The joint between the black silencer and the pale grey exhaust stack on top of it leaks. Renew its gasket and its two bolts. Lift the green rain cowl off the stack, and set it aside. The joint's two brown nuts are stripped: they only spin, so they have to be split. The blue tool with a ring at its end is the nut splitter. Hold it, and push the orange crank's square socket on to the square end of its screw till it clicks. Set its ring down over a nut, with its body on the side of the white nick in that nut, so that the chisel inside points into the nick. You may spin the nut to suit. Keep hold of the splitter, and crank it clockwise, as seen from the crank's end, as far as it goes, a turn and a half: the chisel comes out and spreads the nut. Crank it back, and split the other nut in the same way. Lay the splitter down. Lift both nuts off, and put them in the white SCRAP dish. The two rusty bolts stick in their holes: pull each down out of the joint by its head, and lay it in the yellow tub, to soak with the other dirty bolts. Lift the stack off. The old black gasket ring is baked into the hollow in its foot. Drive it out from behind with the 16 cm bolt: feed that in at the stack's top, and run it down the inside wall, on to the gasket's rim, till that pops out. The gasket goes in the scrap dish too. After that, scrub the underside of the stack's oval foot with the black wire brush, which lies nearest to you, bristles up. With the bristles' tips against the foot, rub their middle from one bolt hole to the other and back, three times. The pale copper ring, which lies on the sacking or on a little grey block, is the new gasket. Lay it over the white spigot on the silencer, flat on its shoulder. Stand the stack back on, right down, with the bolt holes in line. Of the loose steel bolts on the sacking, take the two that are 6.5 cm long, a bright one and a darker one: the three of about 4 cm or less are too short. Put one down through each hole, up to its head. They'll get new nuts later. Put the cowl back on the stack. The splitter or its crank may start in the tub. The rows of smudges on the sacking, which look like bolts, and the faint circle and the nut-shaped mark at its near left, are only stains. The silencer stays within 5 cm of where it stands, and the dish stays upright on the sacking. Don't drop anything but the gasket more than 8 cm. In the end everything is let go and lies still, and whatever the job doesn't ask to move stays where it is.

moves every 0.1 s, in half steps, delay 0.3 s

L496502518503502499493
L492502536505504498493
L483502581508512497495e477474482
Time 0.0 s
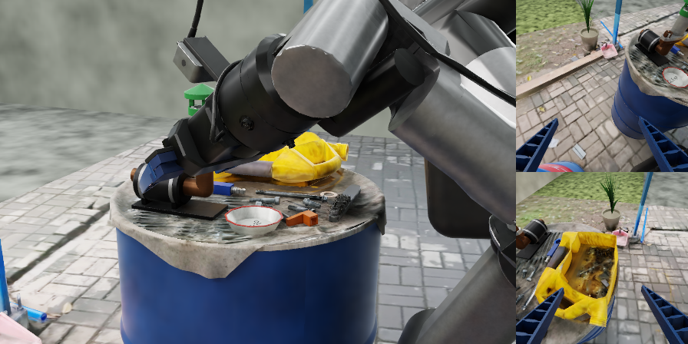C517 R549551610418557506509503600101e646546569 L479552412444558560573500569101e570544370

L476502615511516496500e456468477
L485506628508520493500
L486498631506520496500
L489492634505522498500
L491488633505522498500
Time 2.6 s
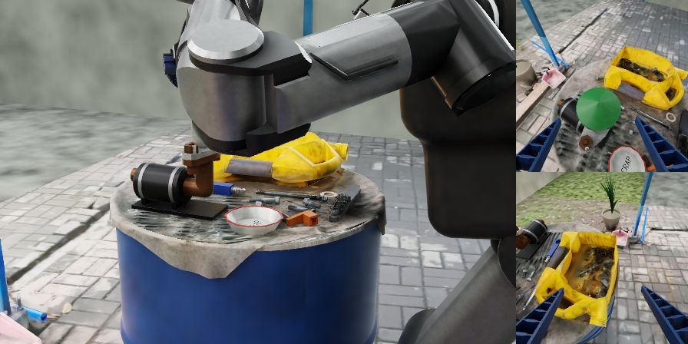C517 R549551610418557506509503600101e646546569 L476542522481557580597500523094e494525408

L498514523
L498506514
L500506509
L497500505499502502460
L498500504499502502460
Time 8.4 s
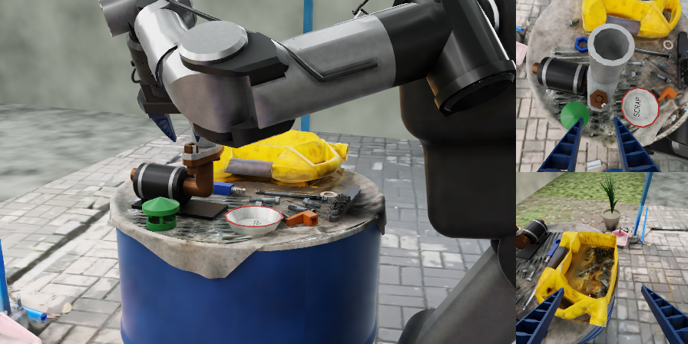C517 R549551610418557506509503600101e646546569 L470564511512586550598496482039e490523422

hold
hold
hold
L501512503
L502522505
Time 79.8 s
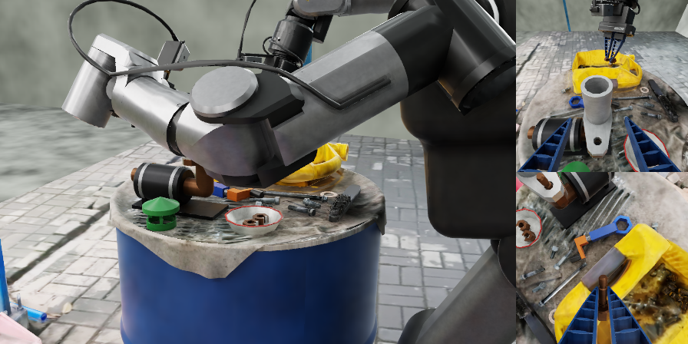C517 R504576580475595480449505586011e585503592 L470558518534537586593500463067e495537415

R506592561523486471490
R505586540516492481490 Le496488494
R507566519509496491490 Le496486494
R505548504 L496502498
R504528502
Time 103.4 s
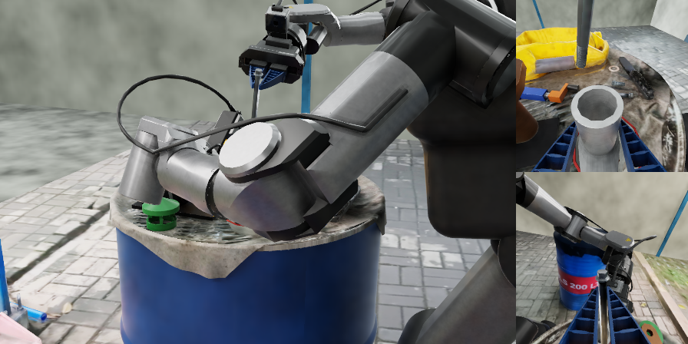C517 R502542512478533408403480516010e582516591 L497587513548537579585501448047e506552409

R524538529549468523491
R528548534549464523491
R531556537547462523491
R531564542548462521491
R536570546546462520491
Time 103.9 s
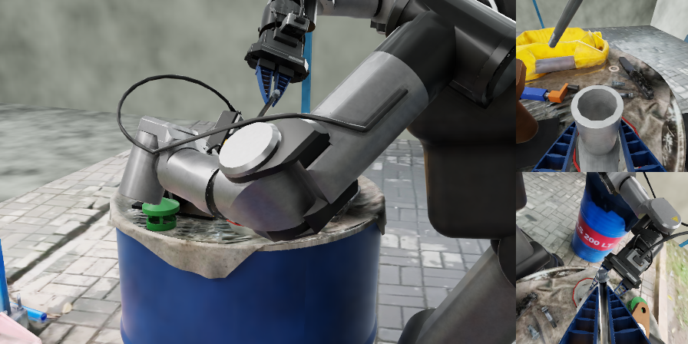C517 R508553520493570429411463473010e577505590 L497587513548537579585501448047e506552409

R538578549545460517491
R544588552546460515491
R547596554545458513491
R551602556544458510491
R556606554541462502491
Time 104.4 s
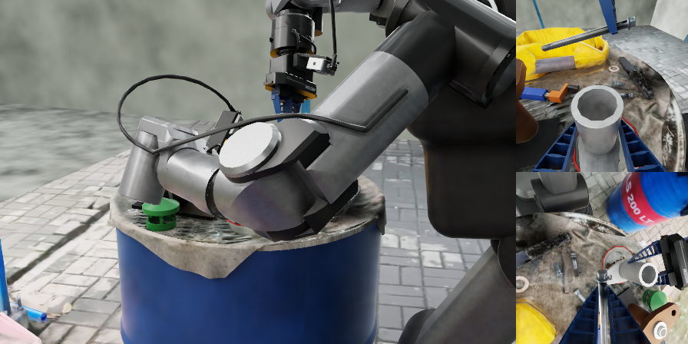C517 R517573533498593463436471429010e577503590 L497587513548537579585501448047e506552409

R560608551539462497491
R543588530526474497491
R530568512512488494491
R512546503504496497491
R506534501
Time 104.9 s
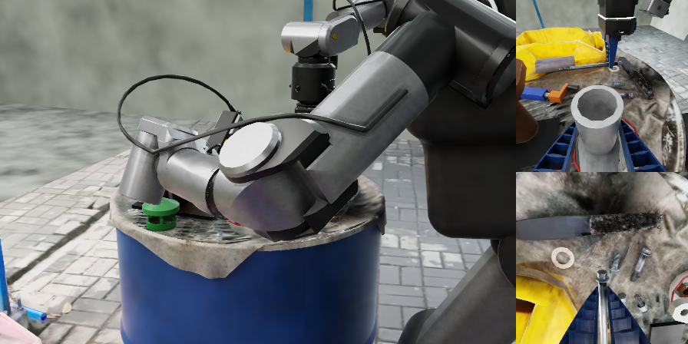C517 R529599547500600498464498407010e576507590 L497587513548537579585501448047e506552409

R503520499
R503512499
R498506499
hold
hold
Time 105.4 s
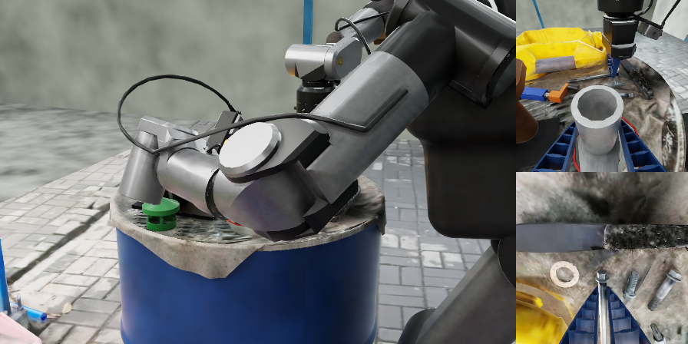C517 R531606547502600500466500406010e575511589 L497587513548537579585501448047e506552409

hold
hold
R500500500500500500515
R500500500500500500515
R500500500500500500512
hold
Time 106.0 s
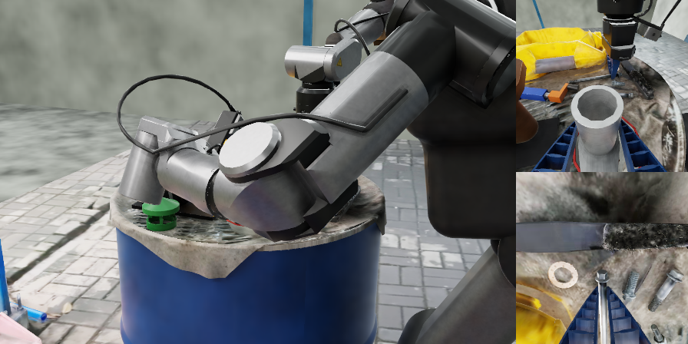C517 R530607547502600500466500406012e575512589 L497587513548537579585501448047e506552409

hold
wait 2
R500490500
R500480500
R508456502500488500522 L514500507499504502490
R516438503502476501523 L530500512499510502490
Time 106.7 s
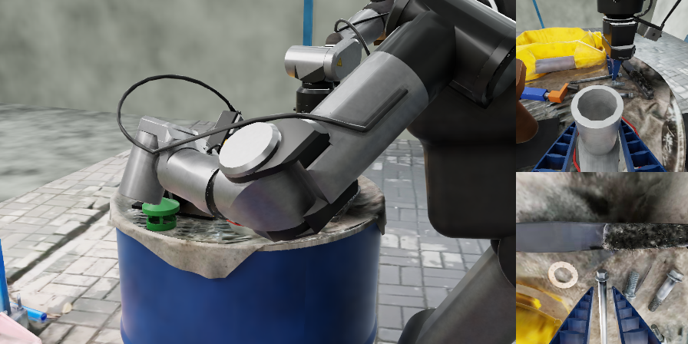C517 R531606547502600500466500406023e576511589 L497587513548537579585501448047e506552410

R523454509504460502512 L569498527499524502490
R530476512504446500500 L599496539499536502490
R536490517504444497500e527474509 L614494544499540502490
R535494519503444499500e529474509 L610496544499540502490
R533498523501444498500 L611496542500540500490
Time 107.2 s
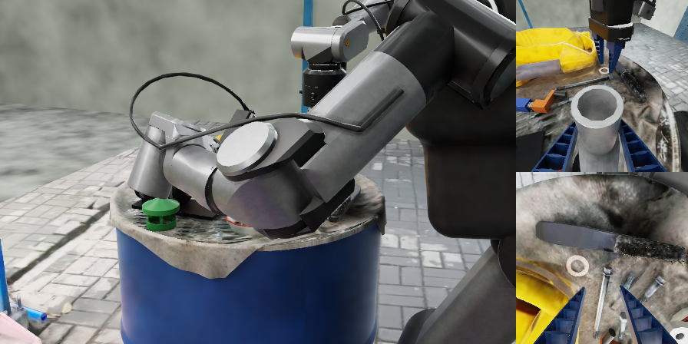C517 R535597548502600502494502400045e580505591 L510587517559539571576500435047e505552416

R533500523501444498500 L610496544502540501490e490490582
R533504525498446499500 L592498535502532501490e490486571
R535506524498446499500 L571498527500526500490
R534508527498446499500 L545500517500516500490
R533508525496444498500 L532498513502510501490
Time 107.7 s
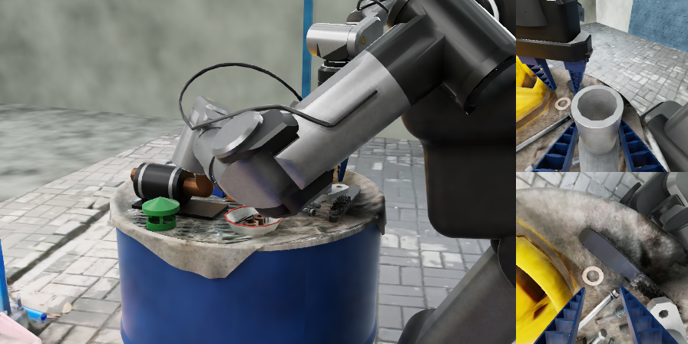C517 R544596554501600503547502412045e588501593 L537586527579538547551501414047e503553432

R533510525496446498500 L513500506
R533510523498446499500 L505500503e488480507
R529508518498456499500 Le483476503
R523506513496466500500 L496504498
R516504508497478501500
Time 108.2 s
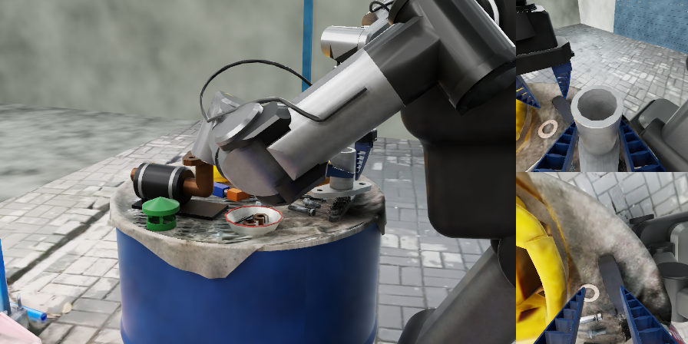C517 R551598560500600502586501448045e598499595 L545586530583537541544501410047e503551440

R513502506498488499500
R506500501498494499500
Le494490504
Le494490504
hold
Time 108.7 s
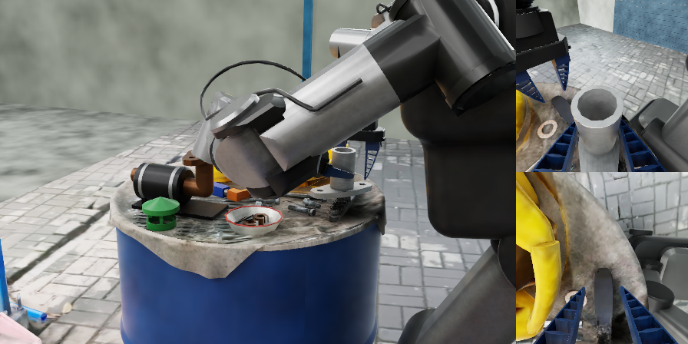C517 R554599562500600500594500466045e603498595 L544586530583538540543501410047e501549440

hold
hold
R500506500 L499506502
R500512500 L499512502
R500524500 L502516501
R502534501 L504518500
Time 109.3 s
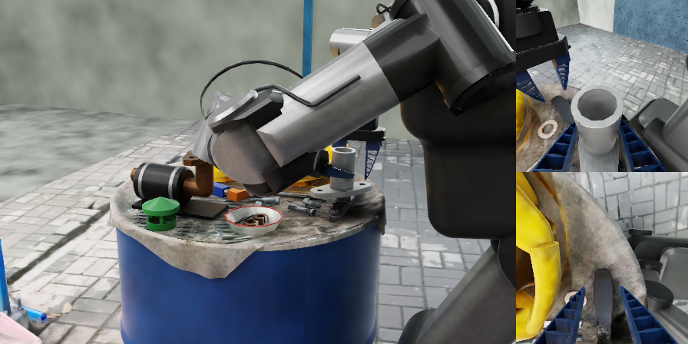C517 R555599562500600500594500465045e603499595 L544587530583539541543501410047e500548440

R503530499 L503516499
R503522499 L503512499e497494505
R500514500 L504508500e496490505
R500508500 L501506498
R498504499502498501465
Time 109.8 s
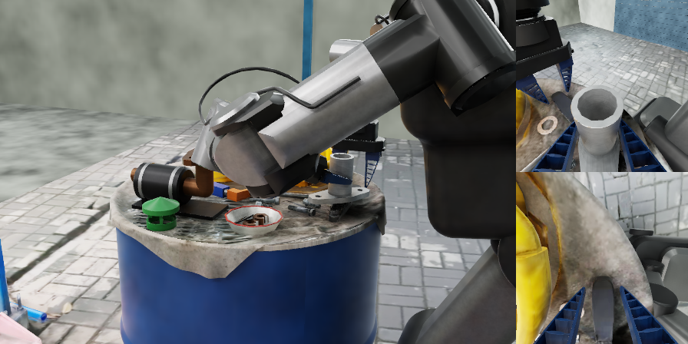C517 R555606562500600500594500465045e601501595 L544590530583538541543501410047e501549441

R498502499502498501465
R501500498501498498478
R503500499501500498482
R501500498500500500482
R501500498500498500482
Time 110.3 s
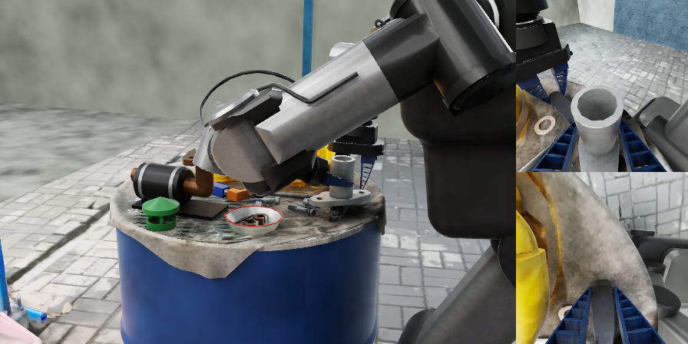C517 R555607562500600501594500466029e600502596 L544591530583538540543501410047e500548441

hold
hold
hold
hold
hold
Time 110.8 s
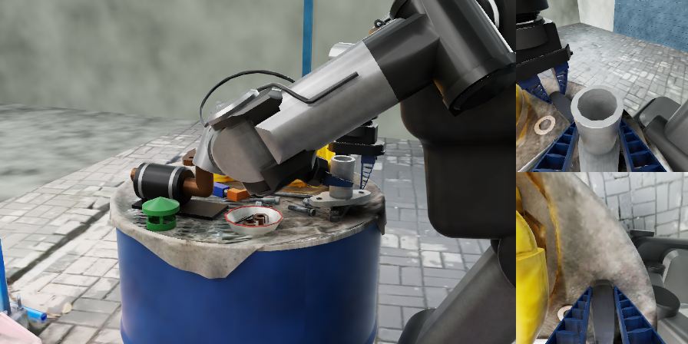C517 R555607562500600501594500466029e600502596 L544591530583539540543501410047e500548441

hold
hold
L500502500
L500504500
L500506500
L502506501
L502506501
L503506499
L500500500
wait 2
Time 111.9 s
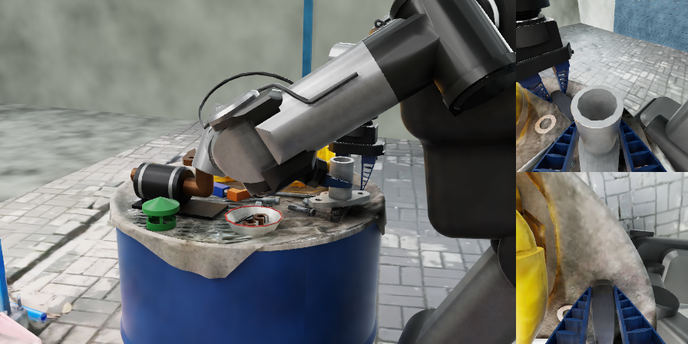C517 R555607562500600501594500466029e600502596 L544591530583538541543501410047e500548441

hold
L474502485
L448504470
L433502468
L436502472
L475502492
L514502511
L559502529e500498509
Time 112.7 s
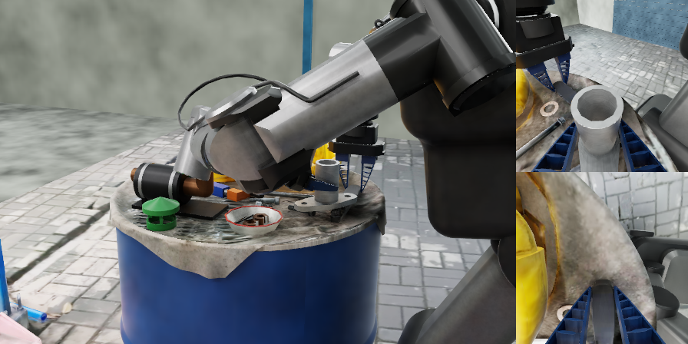C517 R555607562500600501594500466029e600502596 L533591524584538540543501410047e499547440

L586502537e504504515
L595502537
L595502539
L573502528
L551502518
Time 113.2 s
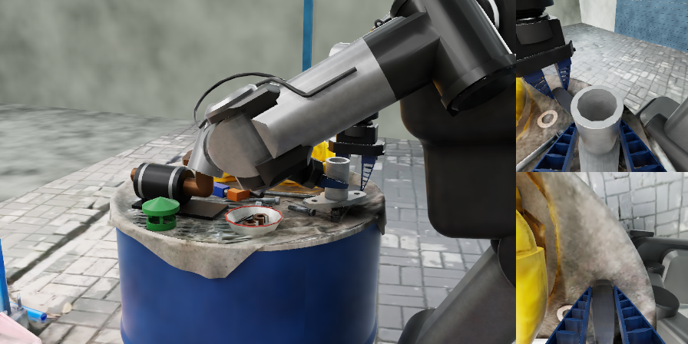C517 R555607562500600501594500466029e600502596 L546591532583538541544501410047e500547441

L508502502
L479502488
L440502473
L414502463
L405502459
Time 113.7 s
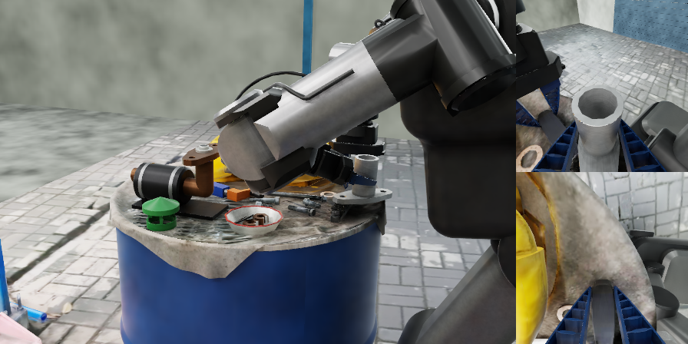C517 R555607562500600501594500466029e600502596 L555592535583538540543501410047e501548444

L406502459
L426504469
L448504479
L490502497
L519502511
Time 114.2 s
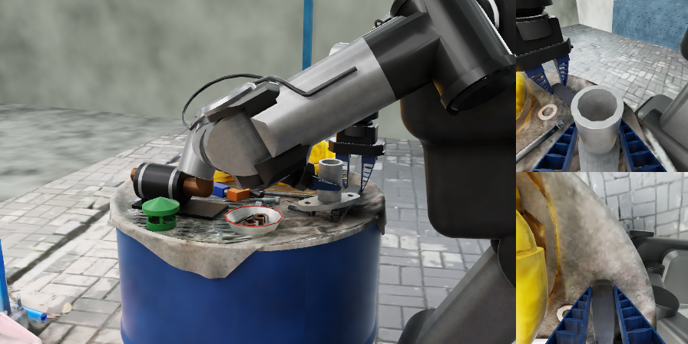C517 R555607562500600501594500466029e600502596 L534591525583538540543501410047e499545440

L558502528
L585502536
L597502538
L595502539
L573502528
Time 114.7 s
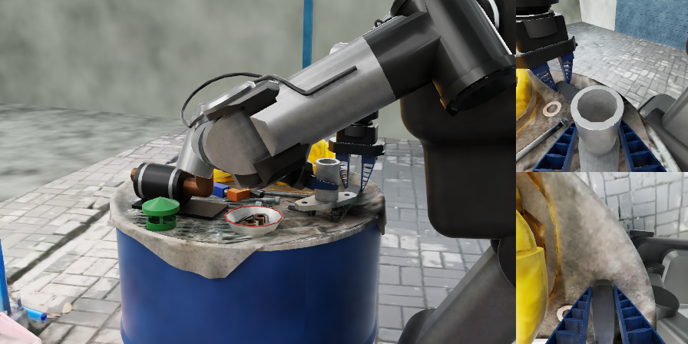C517 R555607562500600501594500466029e600502596 L541591529582539541544501410047e499546440

L551502518
L508502502
L481502489
L441502471
L414502463
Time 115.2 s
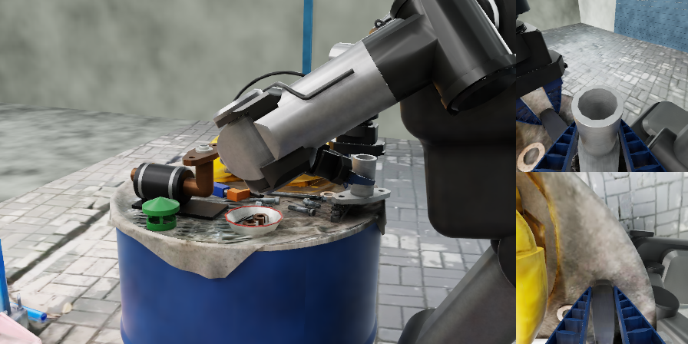C517 R555607562500600501594500466029e600502596 L556592535583538540543501410047e501548444

L404502460
L406502459
L426504469
L448504479
L490502497
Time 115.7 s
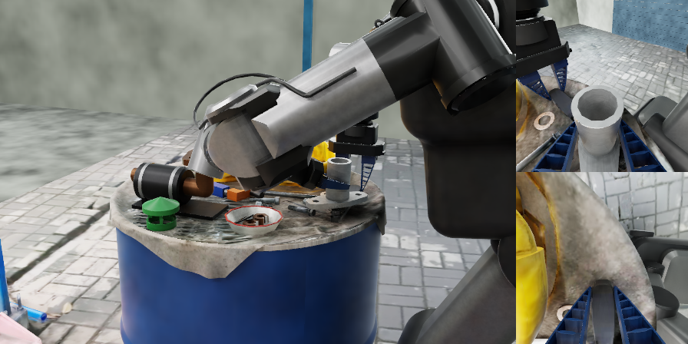C517 R555607562500600501594500466029e600502596 L538591526584537540542501409047e499546440

L519502511
L558502528
L585502536e506506516
L599502539e511510523
L595504537
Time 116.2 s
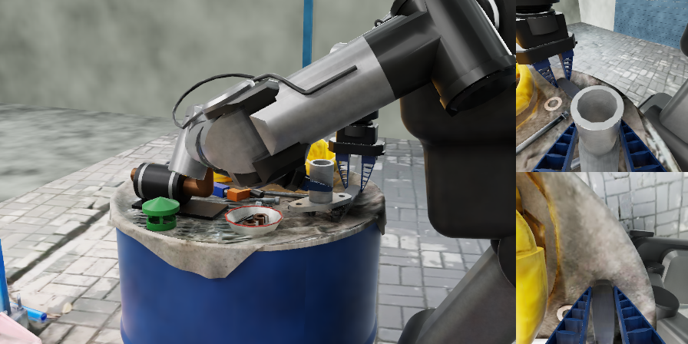C517 R555607562500600501594500466029e600502596 L536591527582539541544501410047e499545440

L573502528
L551502518
L507502503
L479500488
L440500473
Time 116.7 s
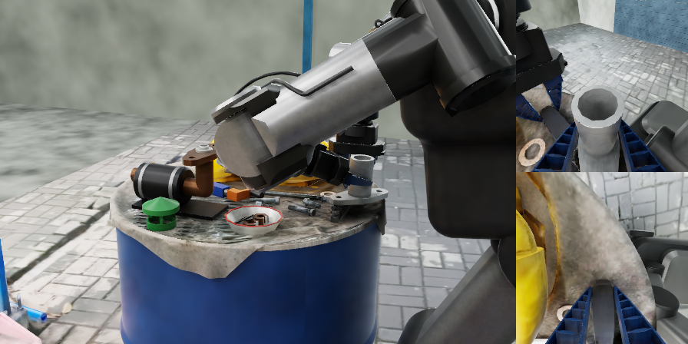C517 R555607562500600501594500466029e600502596 L556592536583538541544501410047e500547443

L414502463
L404502460
L406502459
L428502470
L448502479
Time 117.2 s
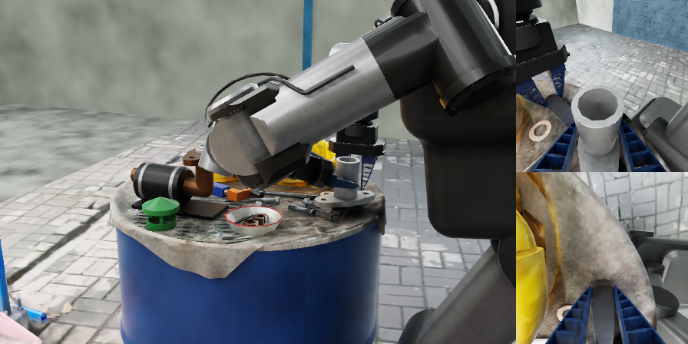C517 R555607562500600501594500466029e600502596 L542591528584538540543501410047e499545441

L474500490
L485498495
L494488499
L496476500
L499480502e489480499
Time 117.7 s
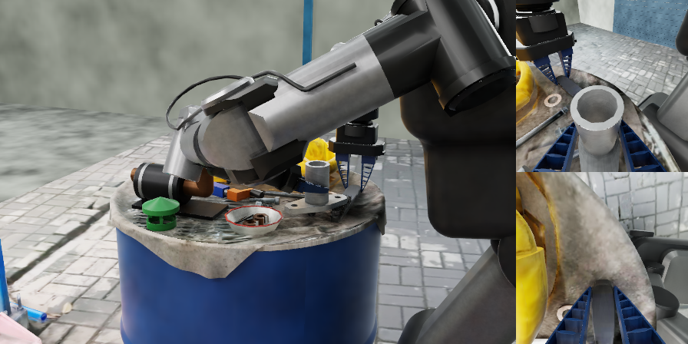C517 R555607562500600501594500466029e600502596 L531592523583538540543501410047e497543439

L499490502e494486504
hold
hold
hold
hold
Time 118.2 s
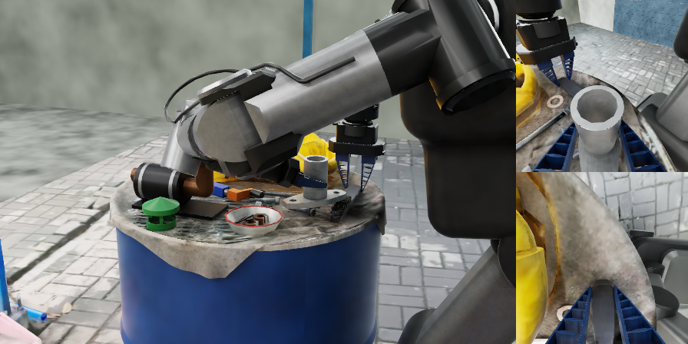C517 R555607562500600501594500466029e600502596 L531589523583539540543501410047e496541438

R500500500500500500514 L487490494497496501490
R500500500500500500514 L475482488496492503490
R500500500500500500511 L441462471494482508490
L416446458489474513490
R500488500 L402438451489472514490
R500478500 L405438452489472514490
